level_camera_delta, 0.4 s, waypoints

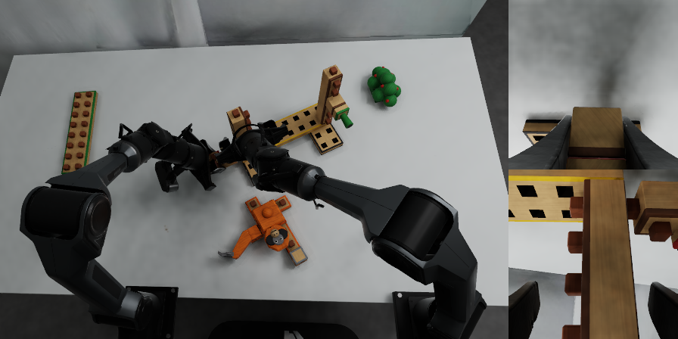R -78 745 383, -31 68 66, -91 -1 -41, 80. L -156 820 349, 46 87 19, -39 0 92, 31. Camera 869, -7 93 37, 100 8 0

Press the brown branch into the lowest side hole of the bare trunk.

R520459460496509508501 L500502500499500500469
